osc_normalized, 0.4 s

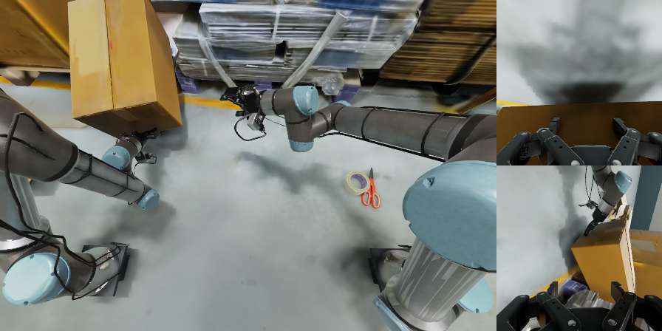R 559 73 322, 39 77 -50, 4 53 85, 87. L 591 499 113, 80 15 -59, -21 98 -3, 87. Camera 74 -8 854, 41 1 -91, 1 -100 -1

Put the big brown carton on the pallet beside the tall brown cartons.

[0.000, 0.000, 0.000, 0.000, 0.000, 0.000, -1.00, 0.192, 0.075, 0.209, 0.020, 0.006, -0.023, -0.99]
